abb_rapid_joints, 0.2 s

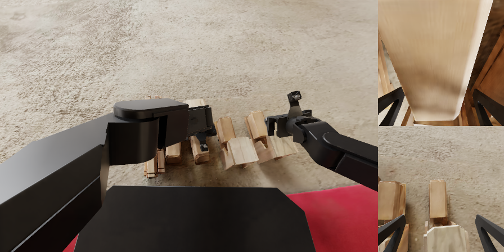R joints -23 52 63 -101 -54 -39 25, 538 -306 249, 70 0 -71, 14 -98 14, 94. L joints 47 10 -96 29 -71 -46 35, 544 -21 80, 0 0 -100, -19 98 0, 92. Torso joints 326. Base. Camera 217 23 762, 49 0 -87, 1 -100 1
T_ROB_R: MoveAbsJ [-23.2,52.4,63.1,-100.6,-53.9,-39.0,24.9], vmax, fine, tool0;
T_ROB_R: g_MoveTo 93.7;
T_ROB_L: MoveAbsJ [47.0,9.9,-96.3,29.5,-70.5,-45.9,35.1], vmax, fine, tool0;
T_ROB_L: g_MoveTo 92.0;
Set_torso [326.4];
Set_base [0.0,0.0,0.0];

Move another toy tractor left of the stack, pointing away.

T_ROB_R: g_MoveTo 94.7;
T_ROB_L: MoveAbsJ [47.0,9.9,-96.3,29.5,-70.7,-45.9,35.4], vmax, fine, tool0;
T_ROB_L: g_MoveTo 92.7;
